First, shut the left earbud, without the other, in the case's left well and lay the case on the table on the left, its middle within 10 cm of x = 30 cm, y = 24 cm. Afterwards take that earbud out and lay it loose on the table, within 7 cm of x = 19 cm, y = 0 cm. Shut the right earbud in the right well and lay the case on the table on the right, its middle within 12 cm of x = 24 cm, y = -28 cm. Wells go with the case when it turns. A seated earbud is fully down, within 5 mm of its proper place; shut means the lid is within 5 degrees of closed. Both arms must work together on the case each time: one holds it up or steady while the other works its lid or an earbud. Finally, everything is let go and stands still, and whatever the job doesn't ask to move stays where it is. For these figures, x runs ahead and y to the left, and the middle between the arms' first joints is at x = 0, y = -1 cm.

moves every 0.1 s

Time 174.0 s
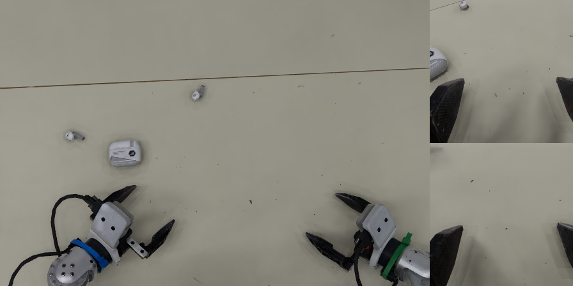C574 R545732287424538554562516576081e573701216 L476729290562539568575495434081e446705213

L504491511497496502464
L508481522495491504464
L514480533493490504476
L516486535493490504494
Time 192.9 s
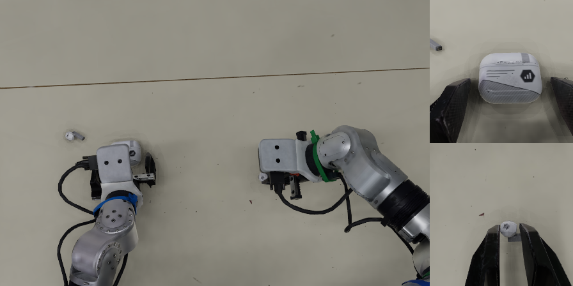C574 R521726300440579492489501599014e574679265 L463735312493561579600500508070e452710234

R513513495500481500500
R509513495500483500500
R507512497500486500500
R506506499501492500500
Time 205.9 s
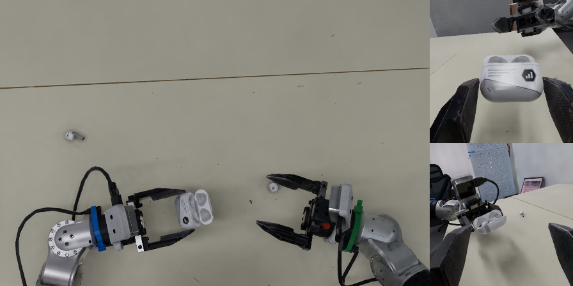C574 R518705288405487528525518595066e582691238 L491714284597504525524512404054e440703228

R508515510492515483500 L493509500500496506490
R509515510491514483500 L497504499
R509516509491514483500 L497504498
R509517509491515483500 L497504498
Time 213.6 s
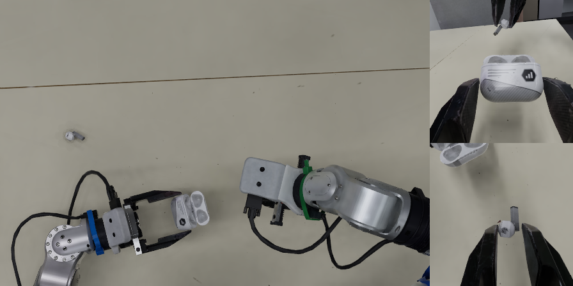C574 R516709292451586515515491598018e576665266 L490715284596507528526513404054e439702226

R489489498497482492500
R488490498498482492500
R487491498498482492500
R486492499498482492500
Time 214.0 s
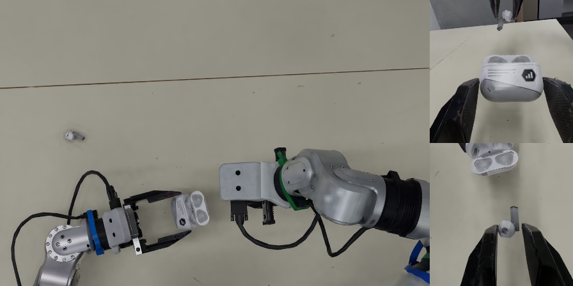C574 R511706289458591501490494599018e569661272 L490715284596507527526513404054e439702226

R485492500498481493500
R485494501498481493500 L507500502
R484496502498481493500 L514500503
R489497503500489495500 L519498502
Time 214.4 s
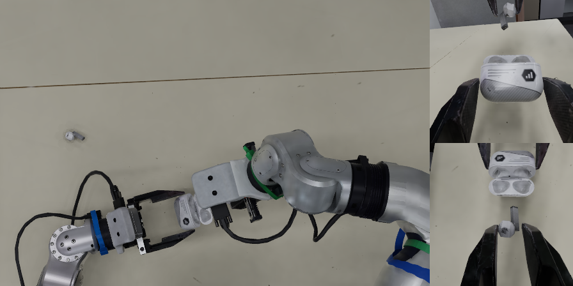C574 R505704287467594488466500594018e562657276 L492716284596508528527512405054e439703226

R496497505501496498500 L520495502
R500497506 L517493503
R499496506 L512494502
R498496506 L508492502
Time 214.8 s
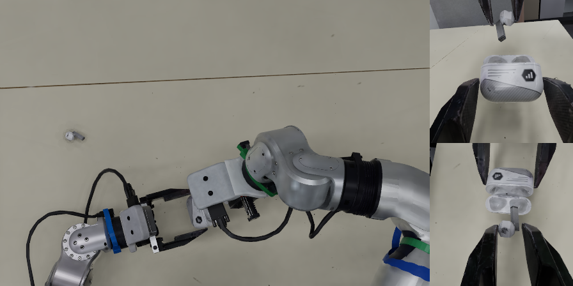C574 R505705288468594487464501593018e560657276 L496715285596508528527512405054e440703227

R498496505 L507490501
R498497504 L506489501
R499498503 L506489501
R499498502 L506488501
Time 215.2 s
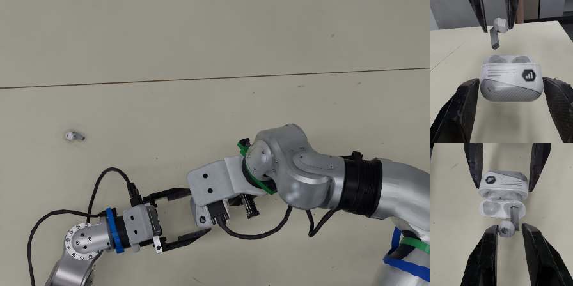C574 R505704289468594488465500594018e560657276 L498713284596509528527512404054e440703227

L505489501
L504491501
L502494502
L502495502
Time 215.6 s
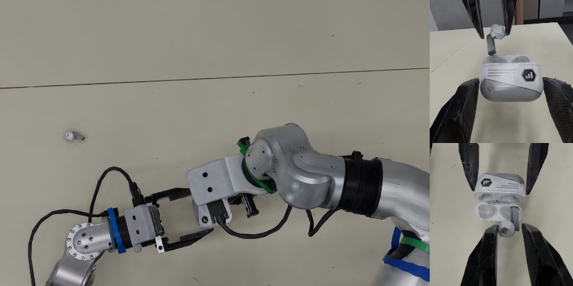C574 R505704289468594489465499594018e560656276 L498712284596509528527512404054e439702227

L502495502
L502495502
L501496502
L501497501
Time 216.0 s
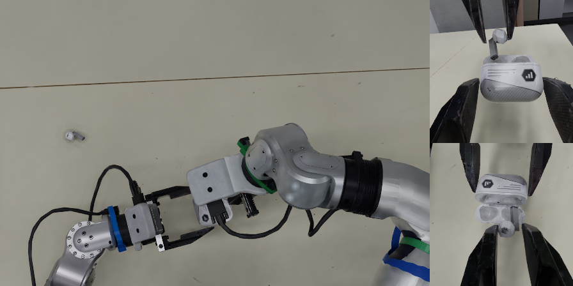C574 R505704289468594489465499594018e560656277 L499710285596508528527513404054e439702228

hold
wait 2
R499502500499500500500
R498503500498499500500
R498503500
